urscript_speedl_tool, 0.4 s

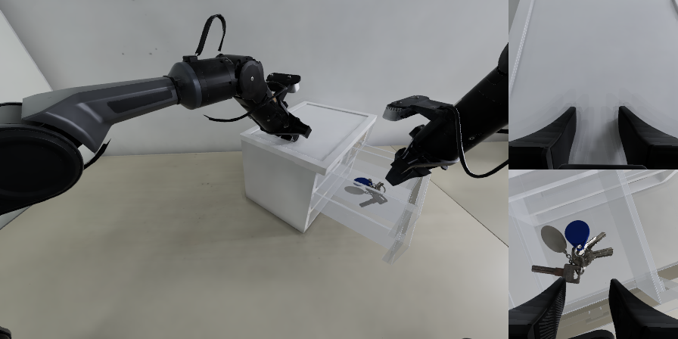R 277 238 281, -12 95 29, 90 -1 43, 38. L 76 218 431, 47 72 51, 73 0 -69, 39. Camera 462, -3 61 79, 100 4 0

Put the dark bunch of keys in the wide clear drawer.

speedl(in_tool([-0.003, -0.010, 0.068, 0.17, -0.22, 0.02]), a=5) # right
rq_move(157) # right
speedl(in_tool([0.000, 0.001, 0.000, 0.00, 0.00, 0.00]), a=5) # left
rq_move(158) # left
